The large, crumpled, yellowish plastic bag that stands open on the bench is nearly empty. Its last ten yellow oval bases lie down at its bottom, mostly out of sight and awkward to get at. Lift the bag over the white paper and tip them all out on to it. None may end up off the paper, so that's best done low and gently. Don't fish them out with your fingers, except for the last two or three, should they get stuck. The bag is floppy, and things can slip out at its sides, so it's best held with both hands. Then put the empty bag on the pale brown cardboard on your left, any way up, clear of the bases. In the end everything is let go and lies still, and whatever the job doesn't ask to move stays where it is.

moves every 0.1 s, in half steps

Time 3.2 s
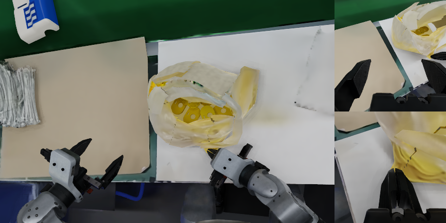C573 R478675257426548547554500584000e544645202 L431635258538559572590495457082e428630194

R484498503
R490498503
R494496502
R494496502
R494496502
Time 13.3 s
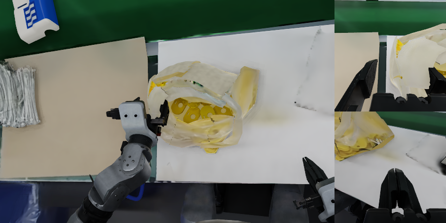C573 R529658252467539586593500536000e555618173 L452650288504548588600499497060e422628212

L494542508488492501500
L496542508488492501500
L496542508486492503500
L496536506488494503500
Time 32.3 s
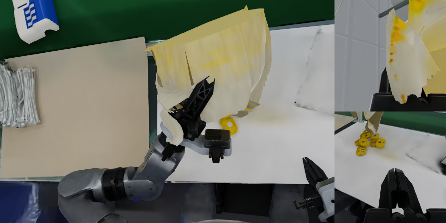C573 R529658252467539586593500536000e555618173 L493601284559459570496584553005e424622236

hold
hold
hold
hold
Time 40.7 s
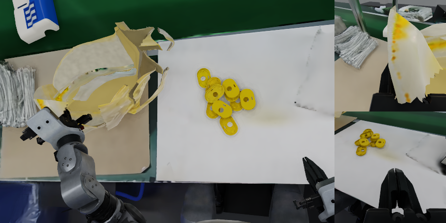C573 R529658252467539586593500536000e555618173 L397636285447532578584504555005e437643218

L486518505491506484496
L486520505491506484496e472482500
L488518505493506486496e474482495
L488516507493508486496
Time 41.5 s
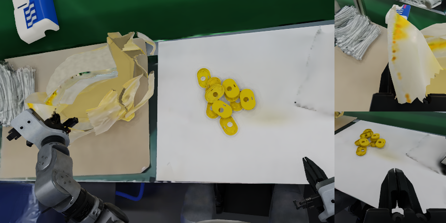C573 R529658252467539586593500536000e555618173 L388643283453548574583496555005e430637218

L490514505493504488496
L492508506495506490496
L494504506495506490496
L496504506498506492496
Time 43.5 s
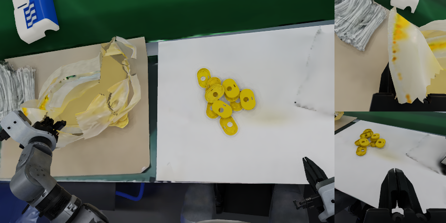C573 R529658252467539586593500536000e555618173 L380651281463562569582487556005e423629219

L498492508
L503490510
L505490510
L505488510
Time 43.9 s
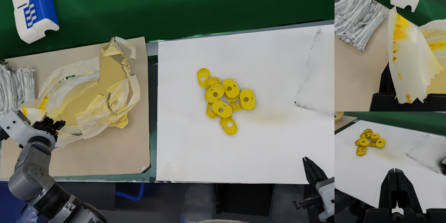C573 R529658252467539586593500536000e555618173 L380651282464563569582486556005e423629219

L505488510
L504490508
L502494504
L502496504
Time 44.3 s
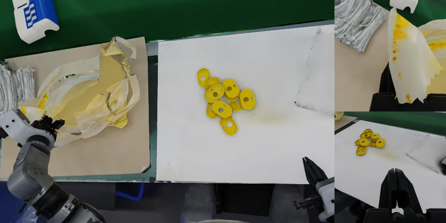C573 R529658252467539586593500536000e555618173 L380650282464562569582487555005e422628219

L502496502
hold
hold
hold
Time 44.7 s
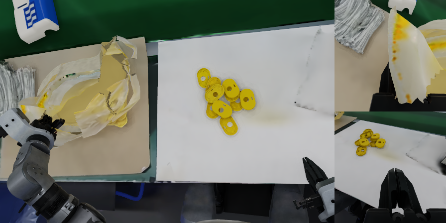C573 R529658252467539586593500536000e555618173 L380649283464562570583487554005e422628219

hold
L500512498498500498496
L498520496
L498528496498500496496
L498530496
L500528496496500496496
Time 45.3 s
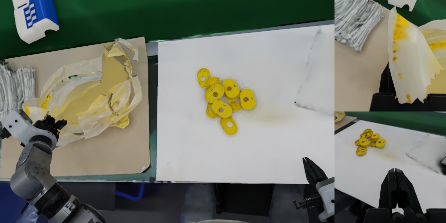C573 R529658252467539586593500536000e555618173 L381652283466563570583485554005e423629219

L500526496
L498522496
L496520496498500500496
L498520496
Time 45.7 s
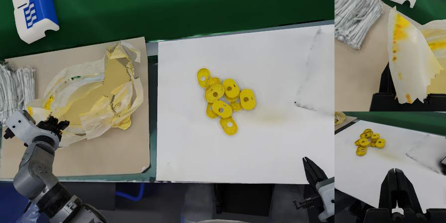C573 R529658252467539586593500536000e555618173 L380655283467564570583485554005e423629219

L498520494
L498518496498500498496
L498518496
L498518496
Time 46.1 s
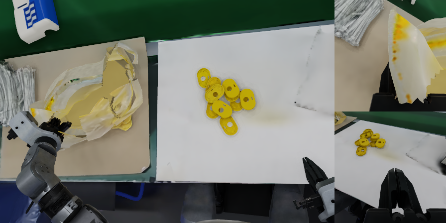C573 R529658252467539586593500536000e555618173 L381657282468564570583484553005e423629218

L498512496498500500496
L498516496
L498518494
L498516496
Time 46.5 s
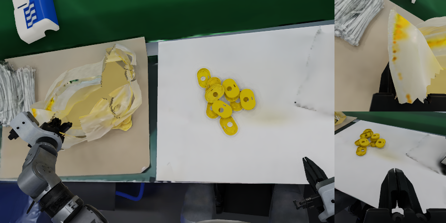C573 R529658252467539586593500536000e555618173 L380659282468564570583483553005e423630218

L500516496496500500496
L500516496
L498516494
L498514496498500498496
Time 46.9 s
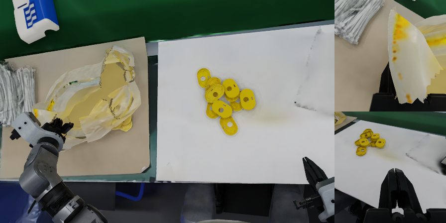C573 R529658252467539586593500536000e555618173 L380660282469565569583484553005e423630218

L498512496
L500510496
L498504498
L498504498
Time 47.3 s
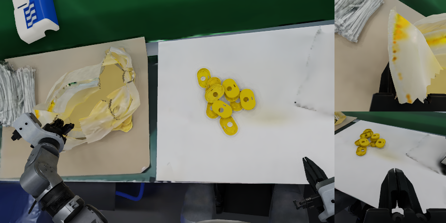C573 R529658252467539586593500536000e555618173 L380661282469566569583483553005e423630218

L498504498
hold
hold
L500502498498500502540
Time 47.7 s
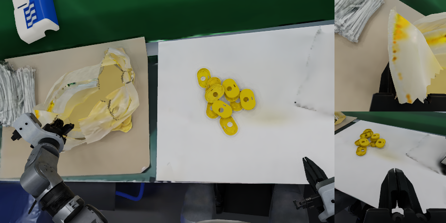C573 R529658252467539586593500536000e555618173 L380661282469566569583484553009e423630218

L498504498498500502540
L500488496504500504531
L502470494508502504511
L506434492516504507500
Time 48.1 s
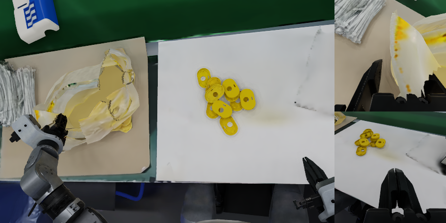C573 R529658252467539586593500536000e555618173 L380659280467564570584485553044e423630217

L509406489521506511500
L511388489527508513500
L513386487527508513500
L509408489523508509500
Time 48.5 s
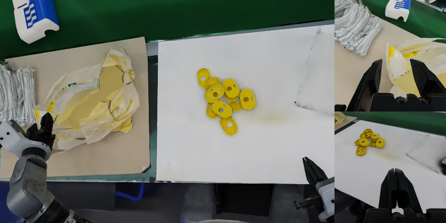C573 R529658252467539586593500536000e555618173 L381643278465552578587485548044e423629212

L508428492516506507500
L506460496510504503500
L504480498506502502500
L504494498
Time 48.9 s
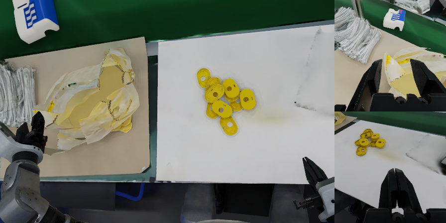C573 R529658252467539586593500536000e555618173 L381636278465546582588485546044e422628211

hold
hold
hold
hold
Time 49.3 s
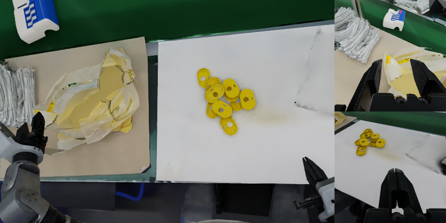C573 R529658252467539586593500536000e555618173 L381636277466546582588485545044e422629211

hold
hold
hold
R500500500500500500540
R500500500500500500540
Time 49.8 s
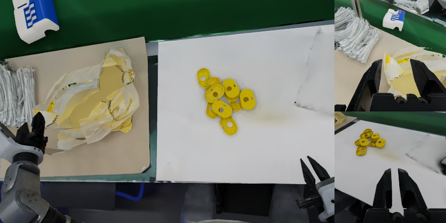C573 R529658252467539586593500536019e555618173 L381636277466546582588485545044e422629210

R500500500500500500540
R498500500500500500540
R500500500500500500539
R498500500500500500525
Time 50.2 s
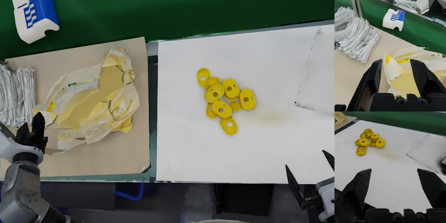C573 R529658252467539586593500536076e555618173 L381636277466546582588485545044e422629210

R498500500500500500509
hold
hold
hold
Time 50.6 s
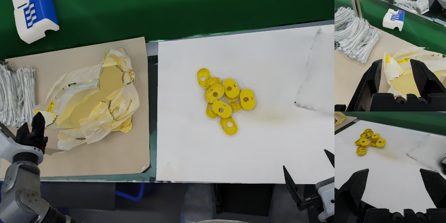C573 R529658252467539586593500536081e555618173 L381636277466546582588485545044e422629210

hold
hold
hold
hold
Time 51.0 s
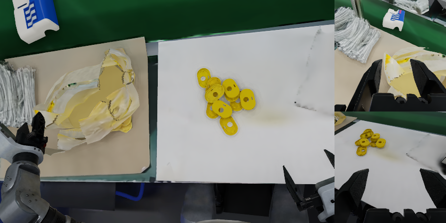C573 R529658252467539586593500536081e555618173 L381636277466546582588485545044e422629210

hold
hold
hold
hold
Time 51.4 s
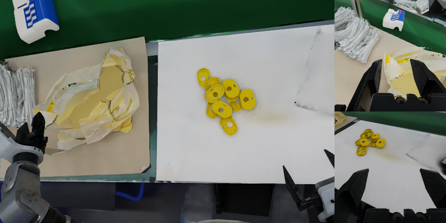C573 R529658252467539586593500536081e555618173 L381636277466546582588485545044e422629210

done
